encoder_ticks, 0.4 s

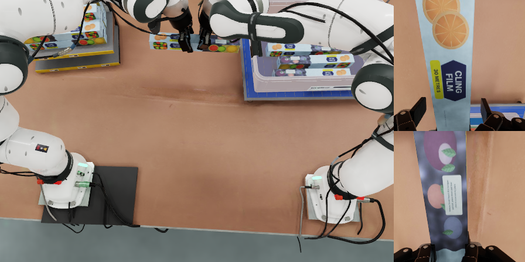R joints 29 21 21 -96 3 127 135, 449 19 280, -1 26 -97, -100 -2 1, 37. L joints -10 13 -37 -108 -3 129 -134, 448 53 283, 0 -25 -97, 100 2 0, 80. Camera -196 -1 1142, 33 1 -94, 5 -100 0
2375,2282,2288,957,2088,3491,3589,37,1940,2197,1622,815,2014,3516,529,80

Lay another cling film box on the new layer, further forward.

2373,2275,2288,948,2089,3493,3588,0,1941,2200,1620,818,2016,3517,527,80
